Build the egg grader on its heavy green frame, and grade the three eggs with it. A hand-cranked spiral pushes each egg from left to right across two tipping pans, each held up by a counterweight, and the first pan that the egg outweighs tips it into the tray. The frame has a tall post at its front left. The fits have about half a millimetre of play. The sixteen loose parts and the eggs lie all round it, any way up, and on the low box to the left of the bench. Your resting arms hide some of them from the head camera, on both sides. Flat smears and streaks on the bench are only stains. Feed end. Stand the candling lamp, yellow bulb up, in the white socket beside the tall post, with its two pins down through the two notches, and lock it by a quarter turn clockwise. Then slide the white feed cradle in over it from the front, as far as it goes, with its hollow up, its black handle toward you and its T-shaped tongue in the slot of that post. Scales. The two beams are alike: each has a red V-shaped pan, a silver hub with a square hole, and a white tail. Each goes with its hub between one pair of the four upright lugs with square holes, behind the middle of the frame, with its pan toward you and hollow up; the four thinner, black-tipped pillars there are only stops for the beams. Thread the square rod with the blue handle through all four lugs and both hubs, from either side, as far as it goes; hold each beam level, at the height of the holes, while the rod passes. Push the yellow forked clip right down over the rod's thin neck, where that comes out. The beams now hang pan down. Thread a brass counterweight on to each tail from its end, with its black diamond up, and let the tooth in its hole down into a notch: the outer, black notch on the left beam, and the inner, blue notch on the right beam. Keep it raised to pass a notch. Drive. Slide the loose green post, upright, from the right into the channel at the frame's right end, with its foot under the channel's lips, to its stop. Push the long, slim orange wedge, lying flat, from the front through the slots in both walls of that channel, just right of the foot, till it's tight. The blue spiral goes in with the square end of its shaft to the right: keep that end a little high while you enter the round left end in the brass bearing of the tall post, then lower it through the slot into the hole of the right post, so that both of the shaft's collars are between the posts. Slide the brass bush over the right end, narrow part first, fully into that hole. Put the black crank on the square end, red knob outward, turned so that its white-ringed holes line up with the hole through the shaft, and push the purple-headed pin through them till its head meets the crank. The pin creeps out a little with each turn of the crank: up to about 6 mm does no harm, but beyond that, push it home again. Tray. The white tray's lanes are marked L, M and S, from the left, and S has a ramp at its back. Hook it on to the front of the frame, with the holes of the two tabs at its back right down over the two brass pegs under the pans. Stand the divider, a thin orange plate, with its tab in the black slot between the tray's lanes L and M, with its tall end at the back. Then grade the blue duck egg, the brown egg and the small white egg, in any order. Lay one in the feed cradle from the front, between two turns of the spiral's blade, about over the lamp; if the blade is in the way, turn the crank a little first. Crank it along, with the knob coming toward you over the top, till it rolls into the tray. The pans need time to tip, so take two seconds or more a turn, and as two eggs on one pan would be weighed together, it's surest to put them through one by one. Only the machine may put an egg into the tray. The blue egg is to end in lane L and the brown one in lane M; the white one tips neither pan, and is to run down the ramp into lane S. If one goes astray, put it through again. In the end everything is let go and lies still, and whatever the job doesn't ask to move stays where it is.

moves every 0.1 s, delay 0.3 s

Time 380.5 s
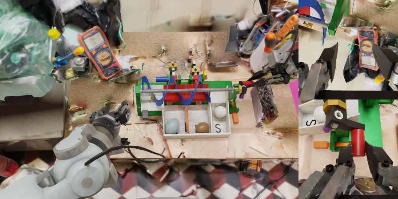C564 R575683352437577498499501600018e623580275 L474666328511566574404527490048e394614218

R499495502
R499496502
R500496502
R500496502
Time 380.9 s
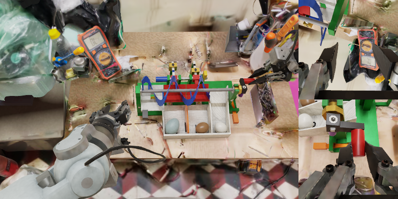C564 R575681353437577499499500600018e624579275 L474666328511566574404527490048e394614218

R499496502
R499496502
R499496502
R499496502
R499496502
R500497502
R500498502
hold
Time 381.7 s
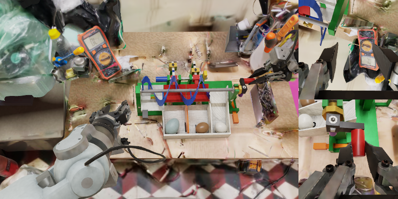C564 R575681353436577499499500600018e624579275 L474666328511566574404527490048e394614218

hold
hold
hold
R500499501500499500519
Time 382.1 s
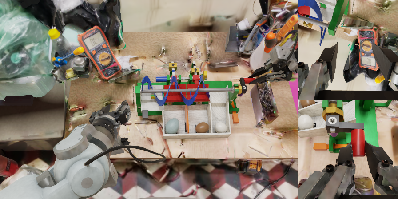C564 R575681353436577499499500600018e624579275 L474666328511566574404527490048e394614218

R500499501500500500519
R500500501500500500516
R500500501500500500506
hold
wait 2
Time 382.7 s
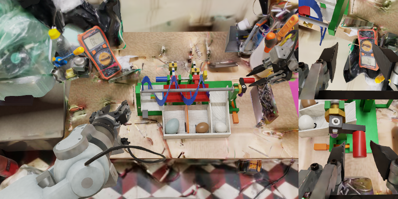C564 R575680353436577498498501600035e624579275 L474666328511566574404527490048e394614218

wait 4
R509489498
R518478494
R519477488
R512481483
R505486481
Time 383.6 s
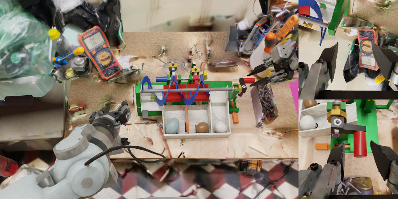C564 R578676352436577498498501600035e626577273 L474666328511566574404527490048e394614218

R504487482
R504489484
R505490485
R503494491
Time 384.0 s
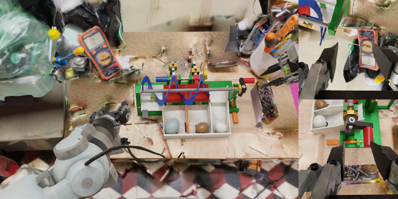C564 R582670346436577499498500600035e633572267 L474666328511566574404527490048e394614218

R501498496
hold
hold
hold
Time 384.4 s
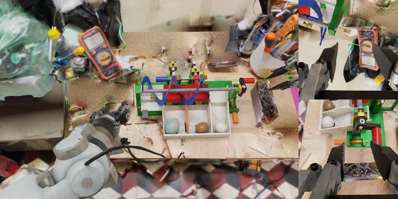C564 R583667342436577498498500600035e636570263 L474666328511566574404527490048e394614218

hold
hold
hold
hold
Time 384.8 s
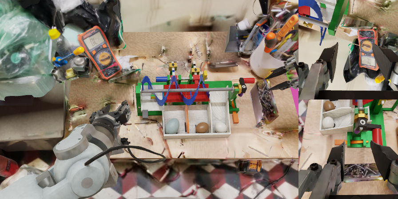C564 R583667342436577498498501600035e636570262 L474666328511566574404527490048e394614218

hold
hold
hold
hold
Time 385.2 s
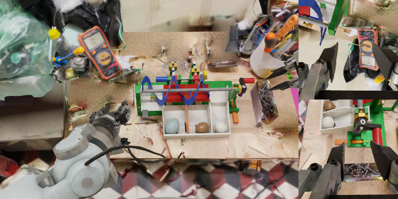C564 R583667342436577498498501600035e636570262 L474666328511566574404527490048e394614218

hold
hold
hold
hold
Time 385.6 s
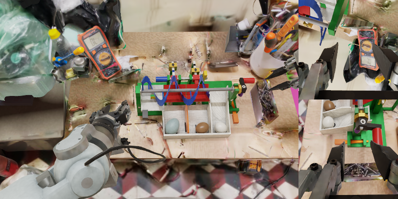C564 R583667342436577498498501600035e636570262 L474666328511566574404527490048e394614218

done
